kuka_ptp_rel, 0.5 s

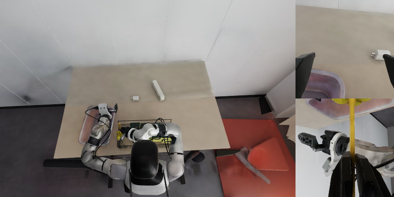R joints -101 -22 48 -13 -45 -42 62, 214 155 254, 42 74 -52, -86 52 5, 5. L joints -36 75 -14 -8 -92 30 27, 399 260 191, 94 0 -33, 3 -100 9, 79. Camera -82 -21 1110, 50 3 -86, 3 -100 -2

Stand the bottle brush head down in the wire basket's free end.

R: PTP_REL {A1 -0.16, A2 1.58, A3 2.15, A4 0.74, A5 -0.71, A6 -0.07, A7 1.01}
R: GRIP(0.0)
